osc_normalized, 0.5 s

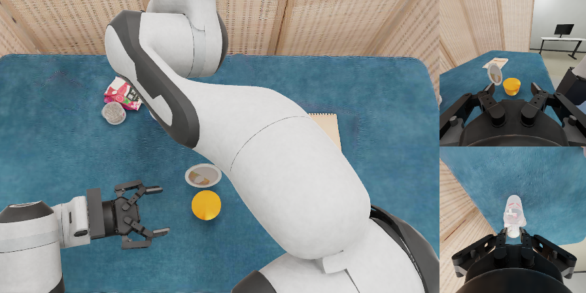R 682 210 232, 7 40 -91, -98 19 0, 30. L 372 137 135, 33 -88 -34, -94 -35 0, 85. Camera 256 -5 858, 37 4 -93, 12 -99 0

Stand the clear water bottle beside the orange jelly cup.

[-0.127, -0.388, 0.113, -0.021, 0.013, -0.200, 0.99, -0.006, 0.000, 0.005, 0.000, 0.000, 0.000, -1.00]
